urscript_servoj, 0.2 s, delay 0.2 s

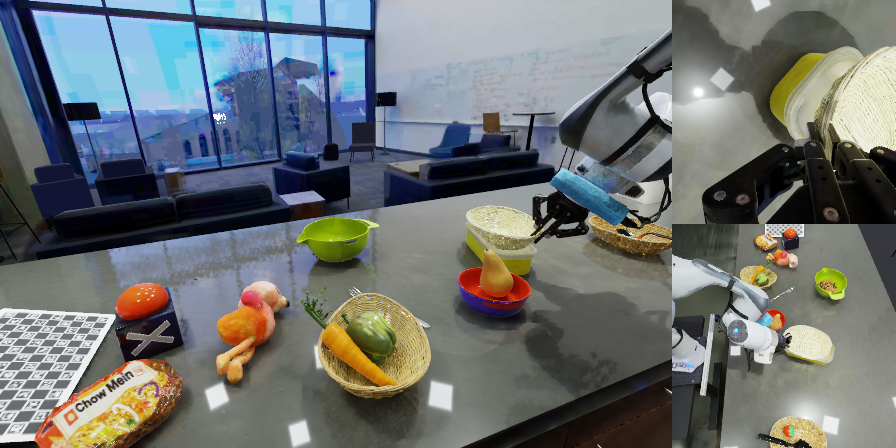R joints 0 -7 -9 -149 53 160 7, 506 -76 101, 45 20 -87, 79 37 49, 9. Camera 2 608 421, 88 -31 -35, -35 -93 -5
servoj([-0.0028, -0.1289, -0.1556, -2.6022, 0.9280, 2.8010, 0.1266])
rq_move(230)

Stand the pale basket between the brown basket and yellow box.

servoj([-0.0653, -0.1933, -0.2058, -2.5731, 0.7477, 2.6771, 0.1917])
rq_move(255)
